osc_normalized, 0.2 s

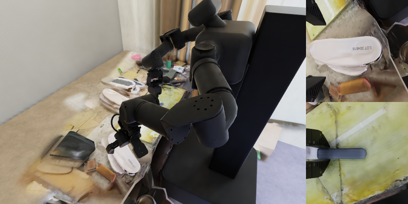R 319 32 19, 6 13 -99, -90 43 0, 27. L 261 447 111, 37 -20 -91, 47 88 0, 108. Camera -112 839 806, 36 -69 -63, -89 -46 0

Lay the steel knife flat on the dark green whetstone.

[-0.010, -0.012, 0.040, 0.000, 0.001, -0.014, 1.00, 0.000, 0.000, 0.000, 0.000, 0.000, 0.000, -1.00]
